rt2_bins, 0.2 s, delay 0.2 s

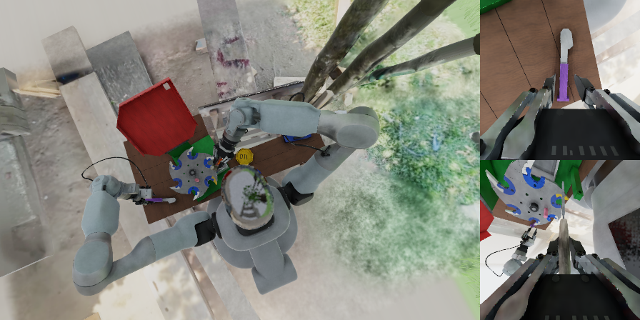R 213 68 724, -35 56 -75, -86 -52 1, 18. L 219 448 485, -26 -21 -94, -92 34 18, 35. Camera 51 23 1626, 17 -7 -98, -37 -93 0

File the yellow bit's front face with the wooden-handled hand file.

0 129 109 116 114 126 124 255 128 128 128 128 128 128 155
